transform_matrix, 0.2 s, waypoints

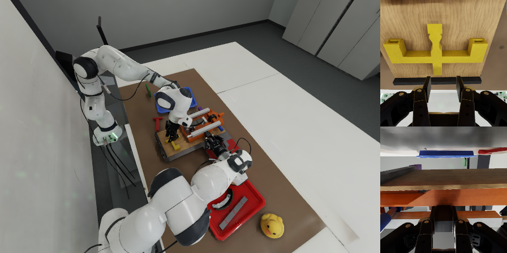R 591 -61 124, -6 100 1, -100 -6 1, 25. L 352 12 140, -37 0 -93, 0 -100 0, 43. Camera 245 -528 951, 26 55 -79, 90 -43 0
right matrix: -0.010 -0.998 -0.058 0.591 0.013 -0.058 0.998 -0.061 -1.000 0.009 0.013 0.124; gripper: 0.025
left matrix: 0.928 0.004 -0.374 0.352 0.002 -1.000 -0.005 0.012 -0.374 0.004 -0.928 0.140; gripper: 0.043

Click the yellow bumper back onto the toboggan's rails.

right matrix: -0.009 -0.998 -0.059 0.591 0.013 -0.059 0.998 -0.061 -1.000 0.009 0.014 0.124; gripper: 0.000
left matrix: 0.928 0.014 -0.372 0.344 0.012 -1.000 -0.008 0.023 -0.373 0.003 -0.928 0.137
